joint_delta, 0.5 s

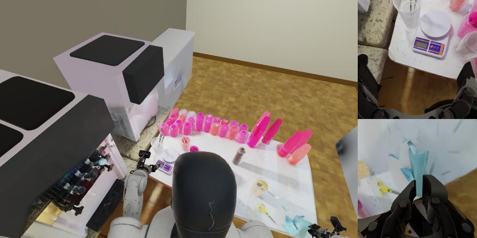R joints -112 -38 141 -42 -5 -18 64, 145 -758 95, 55 0 -83, -73 -49 -48, 9. L joints 89 -84 -94 -127 77 -7 -65, 455 247 271, 80 -12 -59, -16 -99 -1, 121. Camera -77 49 1285, 68 1 -73, 3 -100 1

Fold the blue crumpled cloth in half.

R478473444449389466352491
